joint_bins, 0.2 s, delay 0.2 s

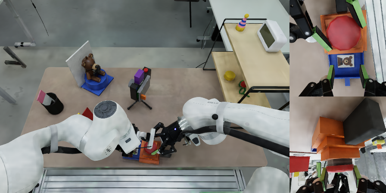R joints 70 -19 -34 -158 70 134 50, 236 -39 89, -31 76 -57, -93 -37 0, 55. L joints -28 -19 -25 -152 -25 141 66, 245 38 69, -2 -21 -98, -99 16 -1, 54. Camera -2 3 879, 53 -2 -85, 0 -100 2

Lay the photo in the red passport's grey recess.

128 128 128 128 128 128 128 46 129 132 126 127 128 132 128 159
